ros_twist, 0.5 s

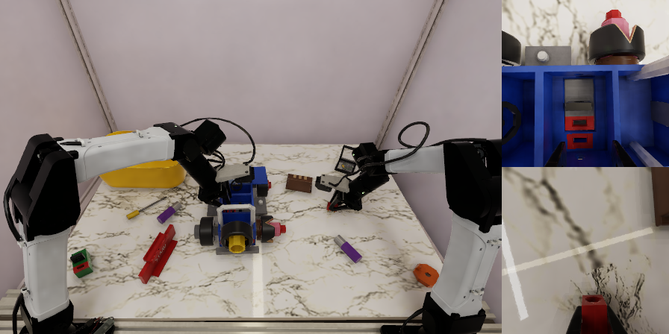R 374 -273 28, 13 47 -87, 97 -26 1, 16. L 309 62 121, 0 -47 -88, -100 -6 3, 37. Camera -161 -1 647, 76 0 -65, 0 -100 1

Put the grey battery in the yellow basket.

right_twist: {linear: {x: 0.000, y: 0.000, z: 0.000}, angular: {x: 0.00, y: 0.00, z: 0.00}}
right_gripper: {position: 0.000}
left_twist: {linear: {x: 0.001, y: -0.002, z: 0.000}, angular: {x: 0.00, y: 0.00, z: 0.00}}
left_gripper: {position: 0.038}
